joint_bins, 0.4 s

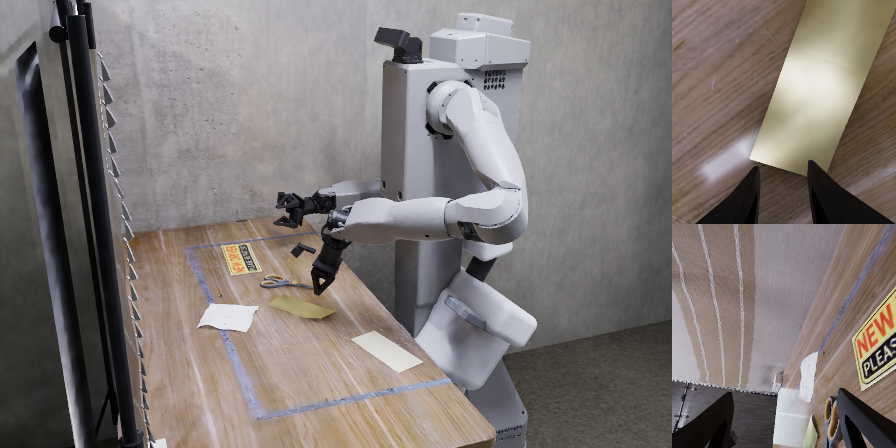R joints 33 -14 -12 116 -92 -26 12, 435 -272 142, 91 41 0, 9 -19 -98, 64. L joints 36 66 -65 -119 91 55 -34, 451 220 89, 26 -15 -95, -54 -84 -1, 29. Camera 957 1766 874, -32 -88 -34, -94 34 0

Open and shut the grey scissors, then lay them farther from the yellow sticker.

128 128 128 128 128 128 128 185 153 97 105 140 179 111 68 84
